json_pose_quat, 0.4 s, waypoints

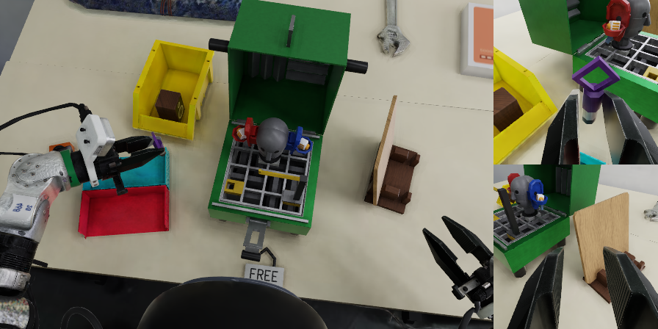R 232 -247 174, 81 56 -16, 57 -82 -1, 26. L 335 169 136, 52 -82 -23, -84 -54 2, 14. Camera 81 -3 683, 40 4 -92, 11 -99 0
{"right": {"position": [0.232, -0.247, 0.174], "rotation": [0.194, -0.728, -0.224, -0.618], "gripper": 0.026}, "left": {"position": [0.335, 0.169, 0.136], "rotation": [0.303, 0.691, -0.373, 0.539], "gripper": 0.014}}

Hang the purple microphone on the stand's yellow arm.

{"right": {"rotation": [0.190, -0.728, -0.218, -0.622], "gripper": 0.027}, "left": {"position": [0.306, 0.066, 0.146], "rotation": [0.434, 0.585, -0.531, 0.432], "gripper": 0.000}}
